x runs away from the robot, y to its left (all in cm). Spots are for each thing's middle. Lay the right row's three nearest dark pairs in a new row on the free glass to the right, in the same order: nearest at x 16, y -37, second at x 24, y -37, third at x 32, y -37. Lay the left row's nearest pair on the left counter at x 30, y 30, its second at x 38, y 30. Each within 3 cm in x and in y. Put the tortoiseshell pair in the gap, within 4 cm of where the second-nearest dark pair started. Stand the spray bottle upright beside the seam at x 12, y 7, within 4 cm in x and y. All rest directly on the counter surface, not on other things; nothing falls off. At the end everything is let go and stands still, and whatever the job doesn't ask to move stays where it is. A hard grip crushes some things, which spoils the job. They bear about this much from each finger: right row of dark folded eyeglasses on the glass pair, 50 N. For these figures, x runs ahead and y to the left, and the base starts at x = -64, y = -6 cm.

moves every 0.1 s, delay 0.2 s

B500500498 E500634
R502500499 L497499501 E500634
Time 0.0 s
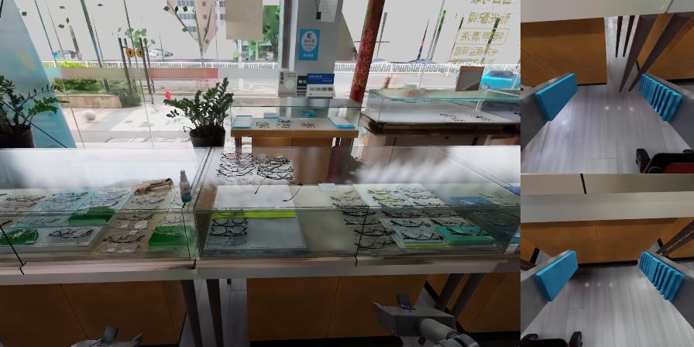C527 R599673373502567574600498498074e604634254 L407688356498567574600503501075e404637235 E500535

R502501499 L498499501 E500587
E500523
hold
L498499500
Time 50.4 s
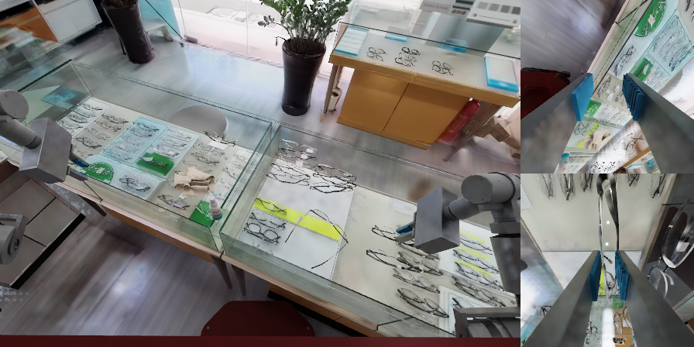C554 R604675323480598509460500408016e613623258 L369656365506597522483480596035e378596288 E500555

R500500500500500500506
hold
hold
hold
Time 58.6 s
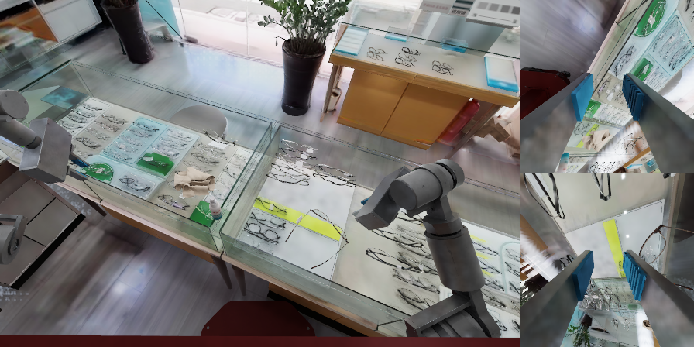C554 R567660334499596528431519430035e586623264 L369656365506597522483480596035e378596287 E500555

R478512499
R493508500e507500502
Re510499505
hold
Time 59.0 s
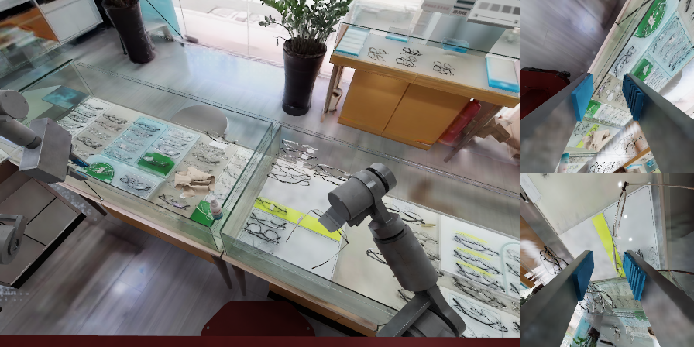C554 R554663333504596527428521434035e576621264 L369656365506597522483480596035e378596288 E500555

hold
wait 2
R501508500
R501516500500501499500
R502521501
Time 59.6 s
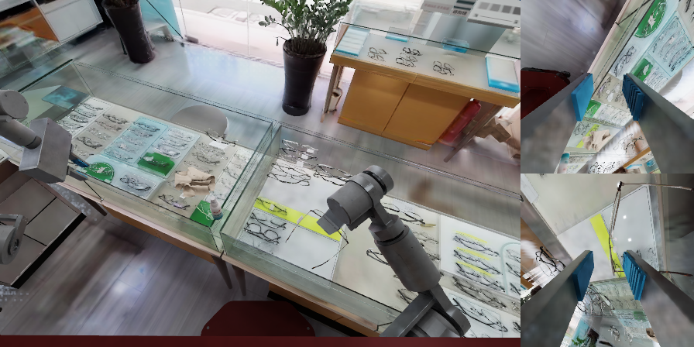C554 R555663334504596528428522435035e578622264 L369656365506597522483480596035e378596288 E500555

R502524501e516503498
R502518501e517502501
R503512501
R501506500500500500495
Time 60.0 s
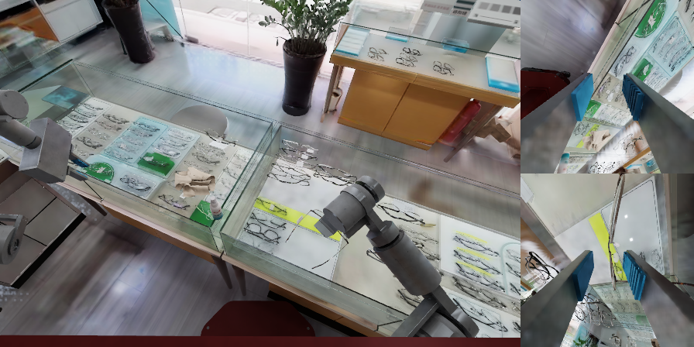C554 R556672335505596528427523435035e581623263 L369656365506597522483480596035e378596288 E500555

R500501499500500500495
R500500500500500500490
R500500500500500500490
R500499500500500500490
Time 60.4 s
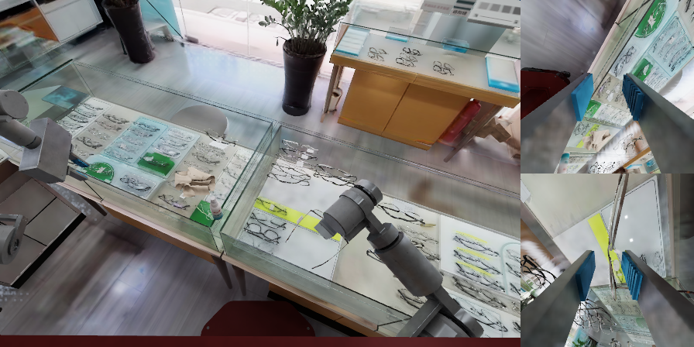C554 R556674335505596528427523435026e583623263 L369656365506597522483480596035e378596288 E500555

R500500500500500500490
R500500500500500500491
R500499500500500500492
R500500500500500500494
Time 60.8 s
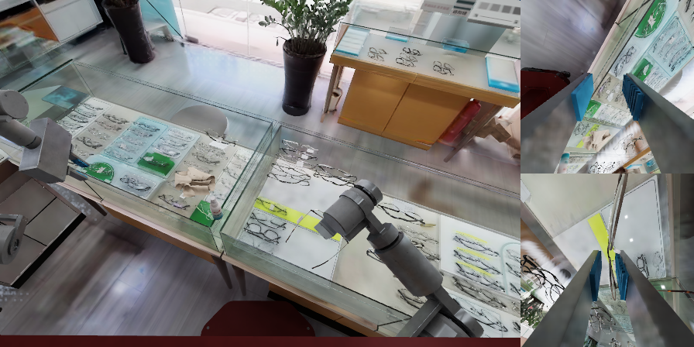C554 R556674335505596528427523435012e583623263 L369656365506597522483480596035e378596288 E500555

R500500500500500500495
R500499500500500500495
R500499500500500500495
R500500500500500500495
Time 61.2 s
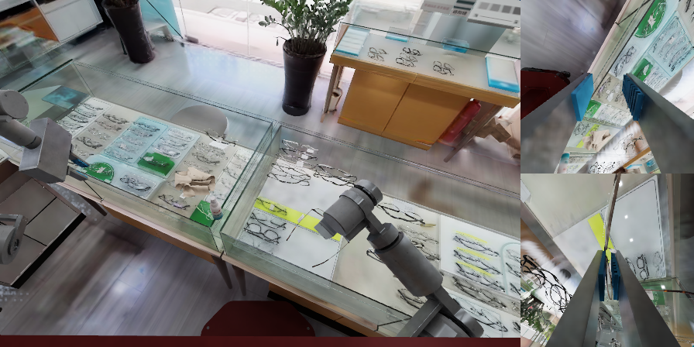C554 R556674335505596528427523435006e583623263 L369656365506597522483480596035e378596288 E500555

R500500500500500500505
hold
hold
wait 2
R501488503
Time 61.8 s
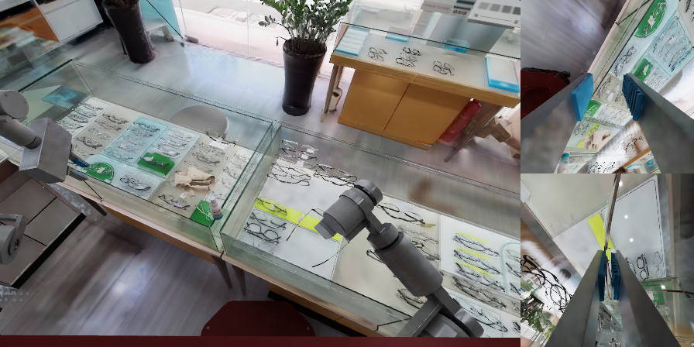C554 R556674335505596528427523435006e583622264 L369656365506597522483480596035e378596288 E500555

R501476505
R506480526500490501500
R511488547500479500500
R514494552500477500500
R514498551500476501500e522474536
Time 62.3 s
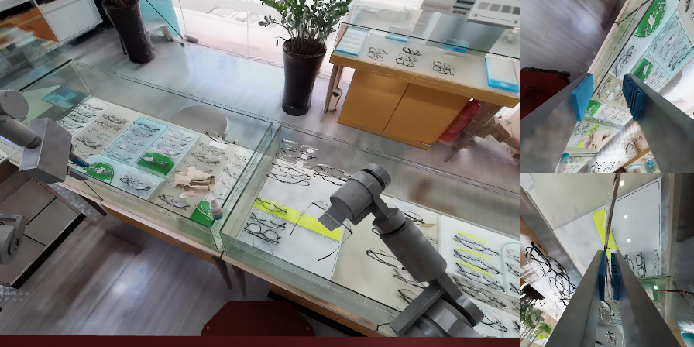C554 R558667344501596527439522424006e586618271 L369656365506597522483480596035e378596288 E500555

R511508540501484501500
R509518530501492500500
R503517514500496500500
R501512503
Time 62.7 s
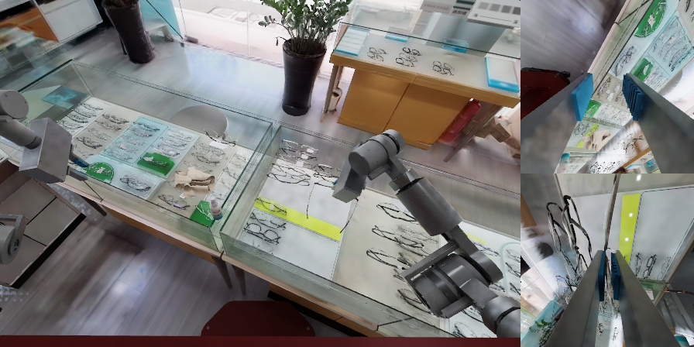C554 R564672362493596526460522411006e592611283 L369656365506597522483480596035e378596288 E500555

R499506501
hold
hold
hold
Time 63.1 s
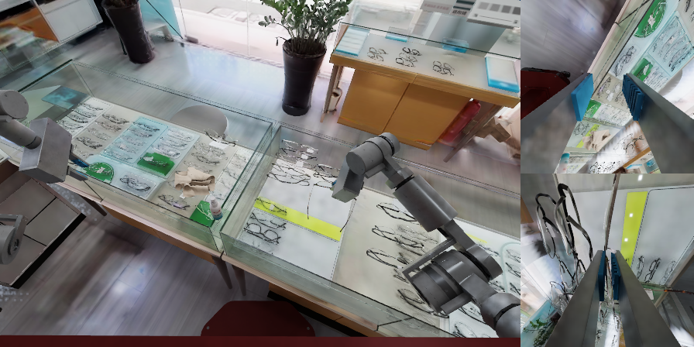C554 R564674364493596527460522411006e592610284 L369656365506597522483480596035e378596288 E500555

R500499500500500500520
R500499500500500500520
R500500500500500500506
hold
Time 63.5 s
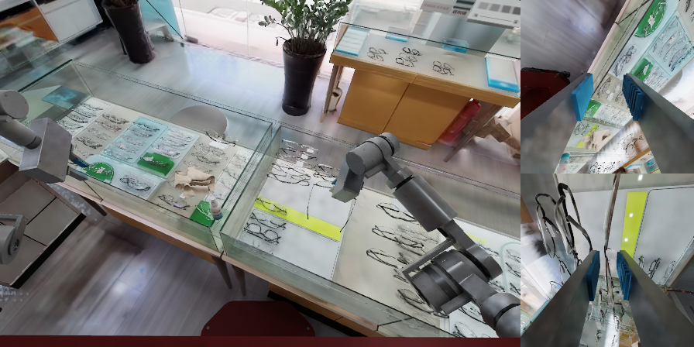C554 R564674364493596527460522411026e591610284 L369656365506597522483480596035e378596288 E500555

hold
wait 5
R499488499 L510498497500501500527
R498477498 L520497494500501499527
R507467490 L536495489498502497507
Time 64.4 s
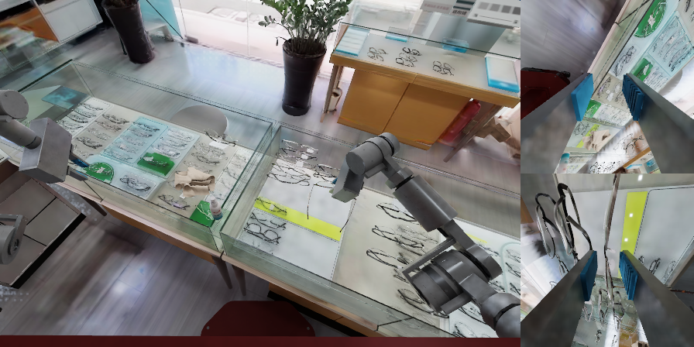C554 R563673363493596527461522411026e592610284 L371655364506597522483479596055e379597287 E500555

R515460482 L548492486497503495500
R532474473 L554491485497503494500
R545489465 L556491484497504493500
R549493462 L557491483497505492500
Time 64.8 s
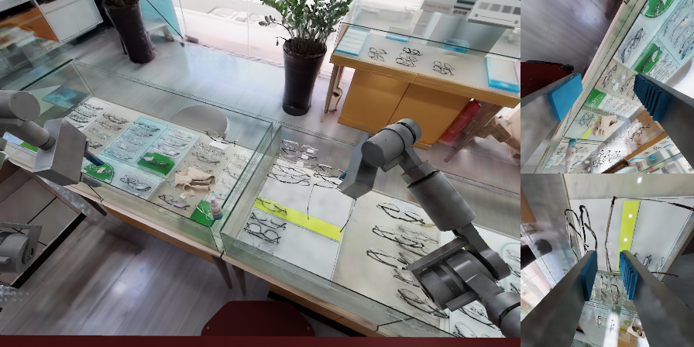C554 R569658356492596528461523411026e598611281 L389652359512598518484484597062e384601286 E500555

R548493462 L557490483496504492500
R546494464 L558490483496504492500
R544494466e523508472 L558490484497505491500e532507503
R532496475e514506479 L557490484497505491500e534506503
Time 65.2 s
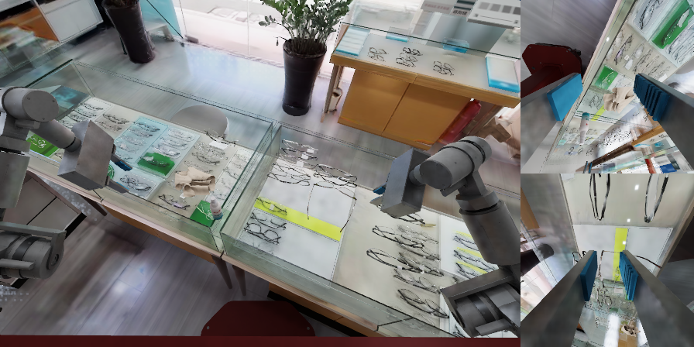C554 R590655340492596528461523411026e611617270 L414648352525596512489490599062e395605287 E500555

R521497483 L558489484496504492500
R511498492 L557490483496504493500
R503500499 L557490483497504494500
L554494485498503495500
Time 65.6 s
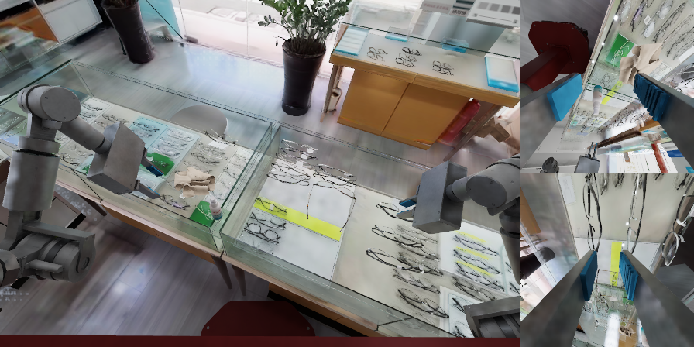C554 R601654332493596527460522411026e617619263 L440643344537593505495497600062e408608288 E500555

L551499487499502497500
L533509492
L516517497
L506511499e493504497
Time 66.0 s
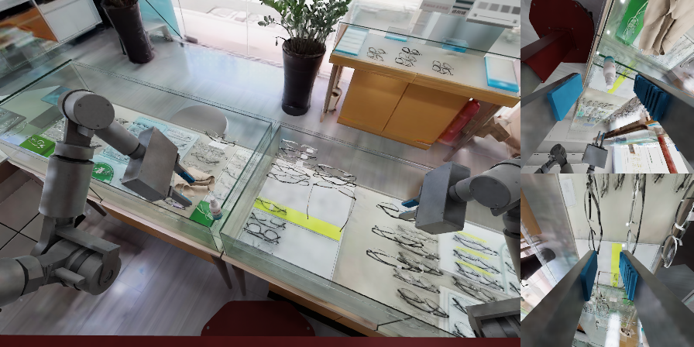C554 R601654332493596528460523411026e618619262 L460643339542591501498499600062e418609286 E500555

L502502500e492501500
hold
hold
hold
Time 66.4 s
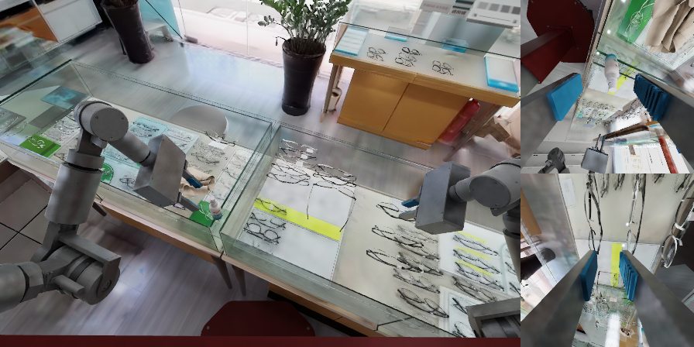C554 R601654332493596528460523411026e618619262 L461647338541591501498500600062e418611285 E500555

hold
L505506504
L510513507
L515526505500499499500
L519537503e497507493
L516535501e495505495
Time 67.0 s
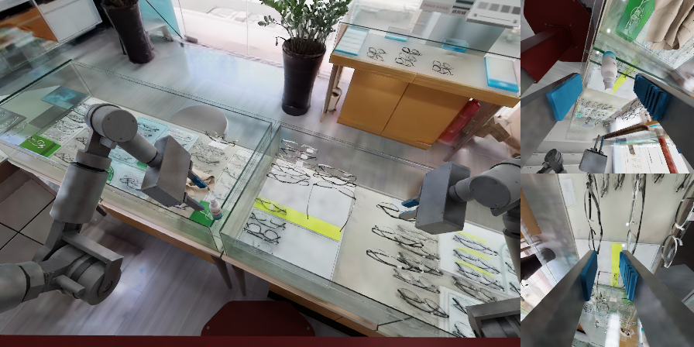C554 R601654332493596528460523411026e618619262 L465653341543590502497499600062e418611284 E500555

L512529500
L509520500
L506512500
L503505500500500500495
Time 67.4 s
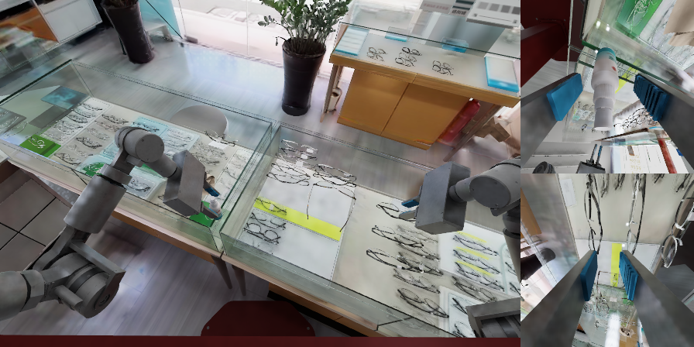C554 R601654332493596528460523411026e618619262 L471666341543590501497500600062e418613282 E500555

L500501500500500500495e494498503
L500500500500500500490e494498503
L500500500500500500490
L500500500500500500490
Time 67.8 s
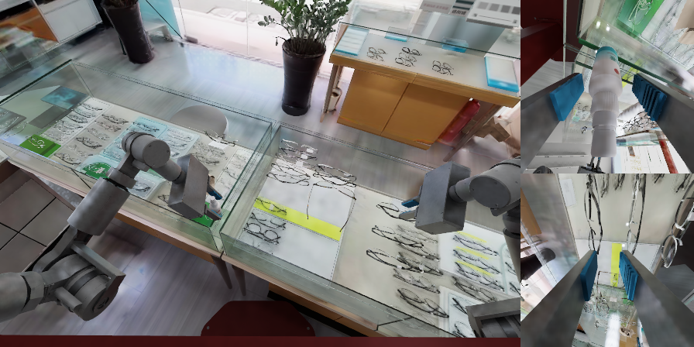C554 R601654332493596528460523411026e618619262 L471668341542591501497500600053e418614282 E500555

L500500500500500500490
L500500500499500500490
L500499500500500500490
L500499500500500500490
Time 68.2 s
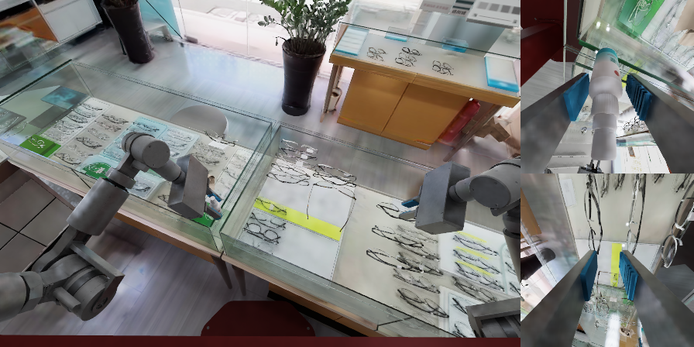C554 R601654332493596528460523411026e618619262 L472668341542591501497500600039e417614282 E500555

L500500500500500500490
L500500500500500500490
L500500499499500500490
L500499500500500500495
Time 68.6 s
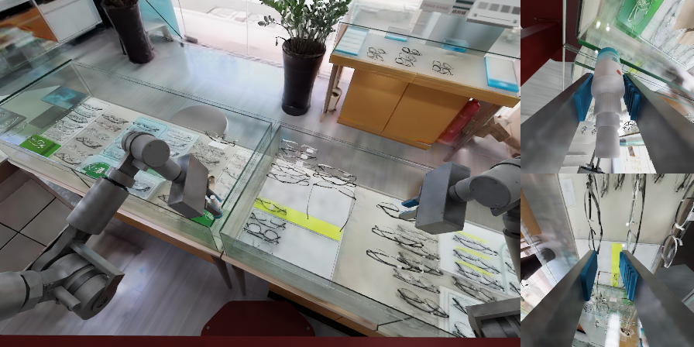C554 R601654332493596528460523411026e618619262 L472667341542591501497500600031e417613282 E500555

L500499500500500500495
L500500500500500500495
L500500500500500500505
hold
